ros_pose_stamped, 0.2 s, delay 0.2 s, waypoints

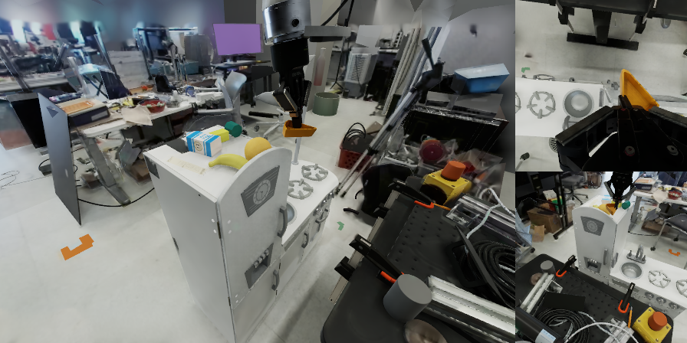R 577 74 194, -25 -4 -97, -18 98 1, 2. Camera 313 466 373, 58 -58 -57, -70 -71 1
pose: {position: {x: 0.5767, y: 0.0739, z: 0.1937}, orientation: {x: 0.089, y: -0.988, z: 0.007, w: 0.128}}
gripper: {position: 0.0016}

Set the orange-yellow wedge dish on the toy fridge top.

pose: {position: {x: 0.6364, y: 0.0794, z: 0.1981}, orientation: {x: -0.002, y: -0.990, z: 0.000, w: 0.141}}
gripper: {position: 0.0004}
